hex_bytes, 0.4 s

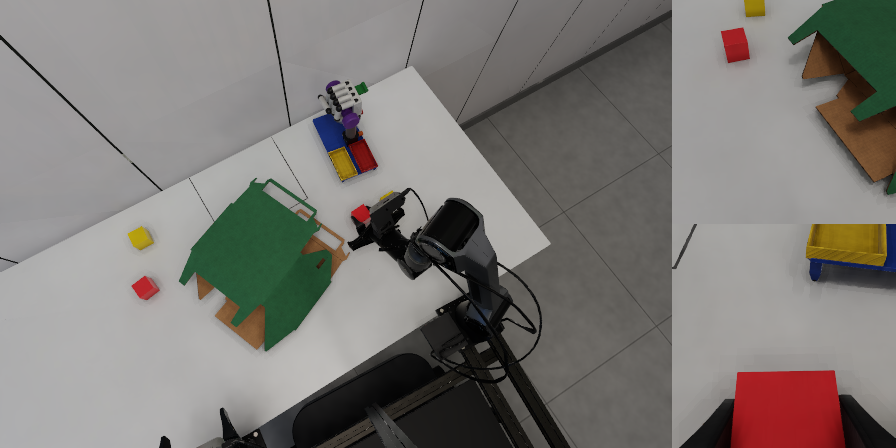R 66 1010 360, -49 53 69, 81 0 58, 39. L -246 791 -119, -37 54 76, 91 2 42, 100. Camera 1038, 0 95 31, 100 0 0

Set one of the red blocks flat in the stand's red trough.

A958E47B27A37F783BFFF800800800800800800000
